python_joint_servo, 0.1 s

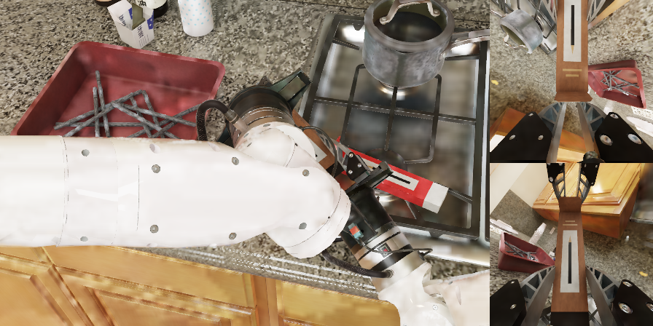R joints 9 -53 -58 -107 35 -33 -73, 534 -31 145, 78 56 26, 37 -76 53, 45. L joints -50 -73 32 -111 1 51 -63, 540 50 260, 85 20 -48, -45 74 -50, 16. Camera -13 -19 839, 60 9 -79, 6 -100 -7
right.servo_j([0.152, -0.930, -1.019, -1.873, 0.608, -0.578, -1.282])
right.gripper.move(0.045)
left.servo_j([-0.869, -1.278, 0.560, -1.940, 0.025, 0.886, -1.102])
left.gripper.move(0.016)

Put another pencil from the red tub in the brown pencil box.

right.gripper.move(0.031)
left.servo_j([-0.870, -1.278, 0.560, -1.940, 0.025, 0.885, -1.102])
left.gripper.move(0.017)
